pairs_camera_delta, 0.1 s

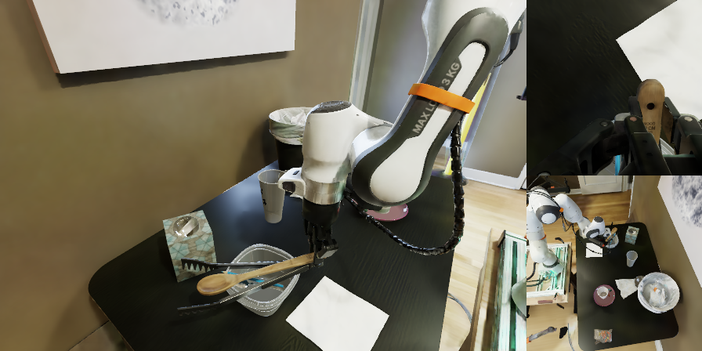R 123 185 595, 2 88 47, 24 45 -86, 22. Camera 566, -3 -88 -47

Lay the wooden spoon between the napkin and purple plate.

position x=+2 y=-39 z=-21 rotation rx=-0.2 ry=+0.3 rz=-0.1 grip=-22
